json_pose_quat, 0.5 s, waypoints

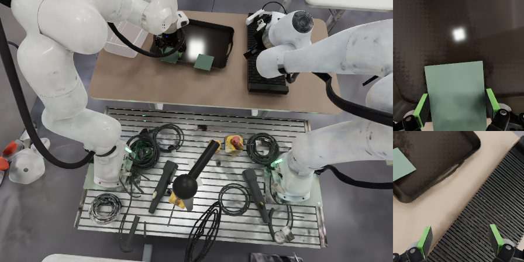R 465 -194 129, 47 20 -86, 65 -74 18, 84. L 501 189 19, -1 -1 -100, -17 -99 1, 84. Camera -266 23 904, 38 1 -93, 7 -100 2
{"right": {"position": [0.465, -0.194, 0.129], "rotation": [0.006, -0.894, -0.359, -0.267], "gripper": 0.084}, "left": {"position": [0.501, 0.189, 0.019], "rotation": [0.003, 0.996, -0.083, -0.006], "gripper": 0.084}}

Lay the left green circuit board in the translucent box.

{"right": {"position": [0.463, -0.185, 0.130], "rotation": [-0.010, -0.896, -0.357, -0.265], "gripper": 0.044}, "left": {"position": [0.503, 0.189, 0.020], "rotation": [0.002, 0.997, -0.083, -0.003], "gripper": 0.041}}
